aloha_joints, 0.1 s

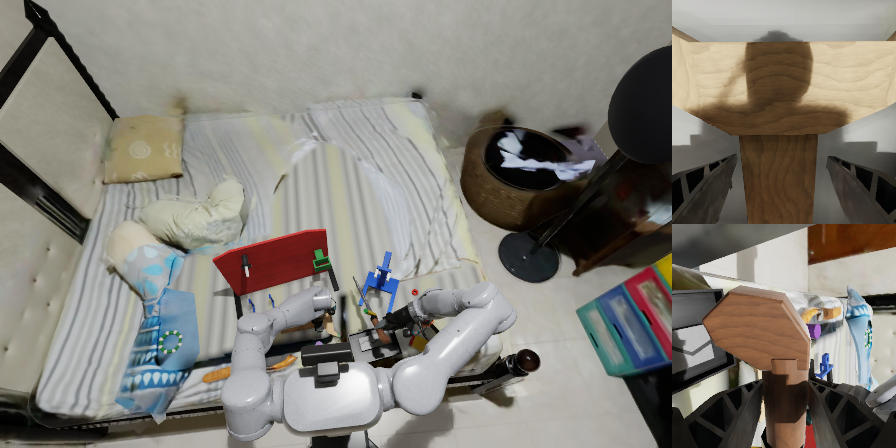R joints 12 -34 -77 -93 -56 -27 -46, 256 -188 218, -11 82 -56, 3 57 82, 24. L joints 40 -79 7 -55 -9 50 -43, 367 57 21, -2 9 -100, -100 -8 1, 56. Camera -106 -20 1524, 55 -4 -84, -10 -99 -2
[0.702, -1.384, 0.125, -0.953, -0.158, 0.872, -0.752, 0.68, 0.210, -0.588, -1.339, -1.623, -0.978, -0.472, -0.811, 0.29]

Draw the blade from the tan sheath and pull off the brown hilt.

[0.702, -1.384, 0.125, -0.953, -0.158, 0.872, -0.752, 0.69, 0.136, -0.598, -1.294, -1.558, -0.887, -0.535, -0.909, 0.00]
